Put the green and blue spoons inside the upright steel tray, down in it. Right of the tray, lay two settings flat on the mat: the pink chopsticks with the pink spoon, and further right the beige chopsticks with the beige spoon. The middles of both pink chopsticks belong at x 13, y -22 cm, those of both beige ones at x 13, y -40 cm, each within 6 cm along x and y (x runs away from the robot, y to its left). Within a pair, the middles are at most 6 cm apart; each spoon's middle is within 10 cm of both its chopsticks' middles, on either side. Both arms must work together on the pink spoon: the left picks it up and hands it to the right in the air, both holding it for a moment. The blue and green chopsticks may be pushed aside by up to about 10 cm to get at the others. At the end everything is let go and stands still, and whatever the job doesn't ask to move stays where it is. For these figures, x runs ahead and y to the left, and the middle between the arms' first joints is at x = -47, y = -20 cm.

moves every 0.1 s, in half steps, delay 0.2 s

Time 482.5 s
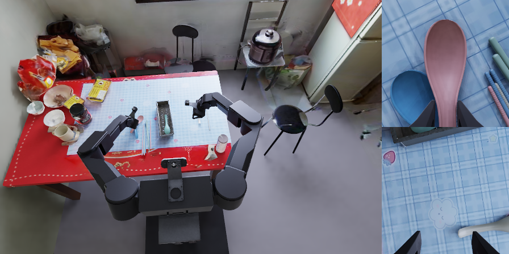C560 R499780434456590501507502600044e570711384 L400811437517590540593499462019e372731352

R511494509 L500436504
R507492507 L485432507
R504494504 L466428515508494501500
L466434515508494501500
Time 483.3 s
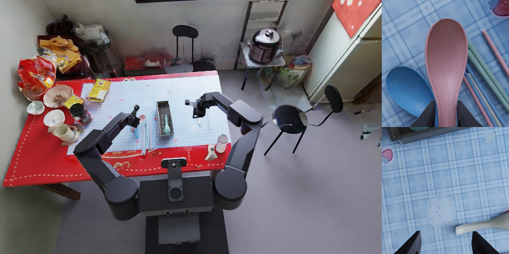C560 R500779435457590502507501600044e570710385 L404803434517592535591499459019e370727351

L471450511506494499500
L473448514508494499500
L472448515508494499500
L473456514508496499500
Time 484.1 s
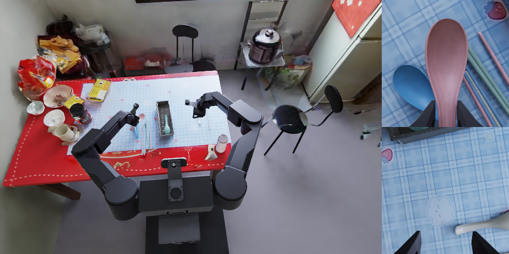C560 R500779435457590502507501600044e570710385 L404799434517592535591499459019e369725351

L471464513508494499500
L477472510506496499500
L491486505
L498496502
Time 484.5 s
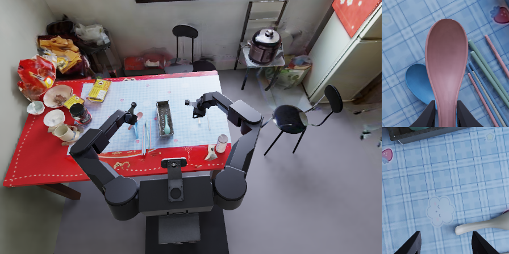C560 R500779435457590502507501600044e570710385 L401796435516591537592500461019e367724349

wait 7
L530500497496514498500
L561498494494528497500
L554498501496520498500
L566500502496524498500
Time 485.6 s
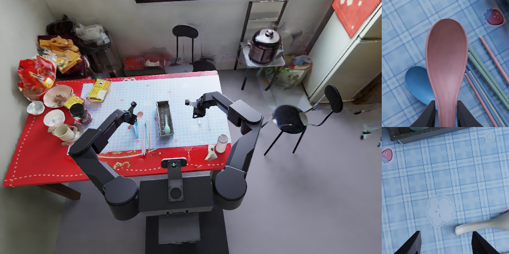C560 R500779435457590502507501600044e570710385 L403794435520591537589498455019e367723349

L593510497492534495500
L586510504494526497500
L592508505494526497500
L597508499494534495500
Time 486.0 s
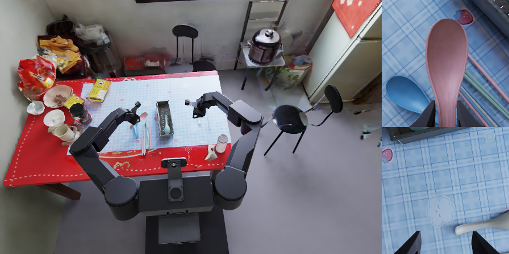C560 R500779435457590502507501600044e570710385 L410792433527591531581496442019e369722351

L582510504496526498500
L586508502494526497500
L595508497492534497500
L582508504494526497500
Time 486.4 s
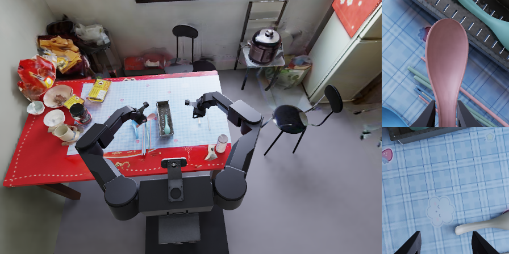C560 R500779435457590502507501600044e570710385 L421792433534591523570492429019e374722356

L588506502496528498500
L591506496494532497500
L580508501494524497500
L590506500494528497500
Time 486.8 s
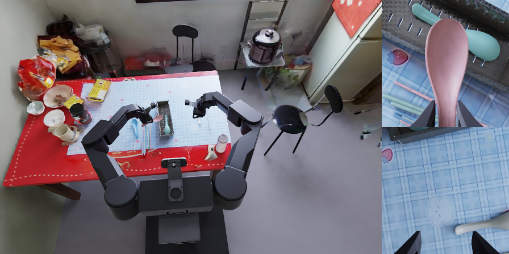C560 R500779435457590502507501600044e570710385 L432792432539591514555488417019e380722362

L591508496494534497500
L580506501496524500500
R471506489510492499518 L582504502496524500500
R446512479520484500518 L583504496494530497500
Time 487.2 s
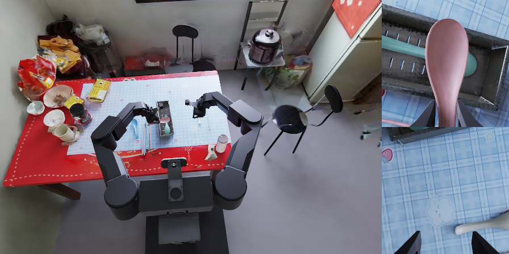C560 R500779435457590502507501600044e570710385 L444792431543590503539485409019e389722368

R437508462514480503510 L580506501496524500500
R435512460512480503500 L582504500496524500500
R443520469514484501500 L571504495496524500500
R447522465508484503500 L568504500496520500500
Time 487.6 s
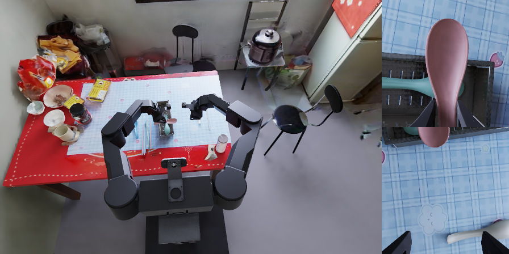C560 R494780435458590512500487599061e569710385 L454792430545589493522481404019e400722374

R453522463504486502500 L564502498496518500500
R470518475502492502500 L548506502500510502500
R478522482 L536504499
R483528486 L526504496
